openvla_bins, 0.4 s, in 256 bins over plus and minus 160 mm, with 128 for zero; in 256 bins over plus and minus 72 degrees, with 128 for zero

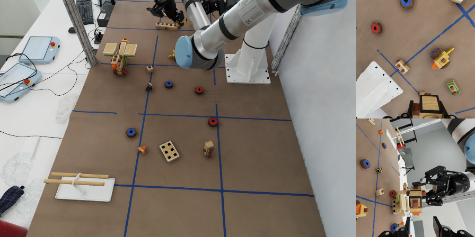R 81 -619 1329, -88 44 -16, -22 -69 -69, 45. L 7 -544 1289, 43 44 79, -67 -44 61, 43. Camera 1007, 0 -58 -82

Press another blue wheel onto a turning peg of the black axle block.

128 128 128 128 128 127 134 95 201 103 132 153 160 9
